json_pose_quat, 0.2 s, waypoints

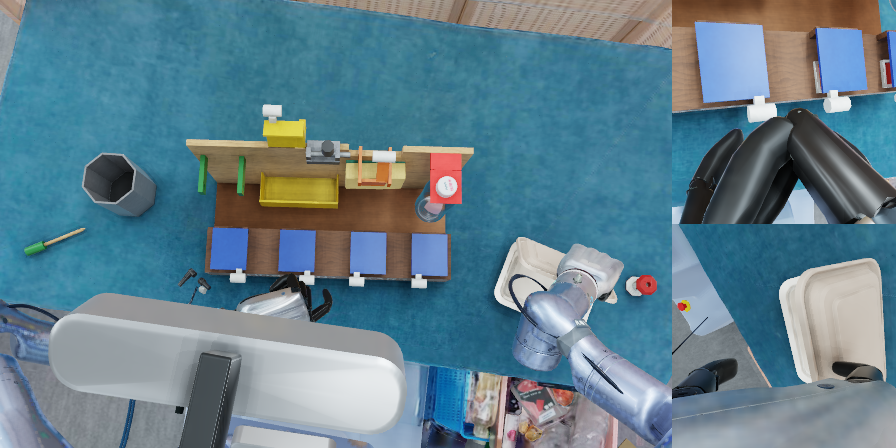R 340 -396 155, -29 17 -94, 83 -45 -34, 83, tips -22 77 135, -34 142 146, -35 76 91, -47 74 74, -60 69 60. L 276 23 145, 40 -30 -86, 1 -94 34, 60, tips 12 86 131, 30 131 150, 31 83 91, 43 85 73, 56 79 58. Camera 228 -37 1107, 17 3 -98, 16 -99 0
{"right": {"position": [0.340, -0.396, 0.155], "rotation": [0.149, -0.846, -0.505, 0.082], "gripper": 0.083, "thumb": [-0.022, 0.077, 0.135], "index": [-0.034, 0.142, 0.146], "middle": [-0.035, 0.076, 0.091], "ring": [-0.047, 0.074, 0.074], "little": [-0.060, 0.069, 0.060]}, "left": {"position": [0.276, 0.023, 0.145], "rotation": [0.166, 0.964, 0.042, 0.203], "gripper": 0.060, "thumb": [0.012, 0.086, 0.131], "index": [0.030, 0.131, 0.150], "middle": [0.031, 0.083, 0.091], "ring": [0.043, 0.085, 0.073], "little": [0.056, 0.079, 0.058]}}

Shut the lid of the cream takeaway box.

{"right": {"position": [0.304, -0.389, 0.128], "rotation": [0.150, -0.844, -0.507, 0.091], "gripper": 0.089, "index": [-0.034, 0.141, 0.146]}, "left": {"gripper": 0.064, "thumb": [0.012, 0.086, 0.130], "index": [0.030, 0.130, 0.150]}}
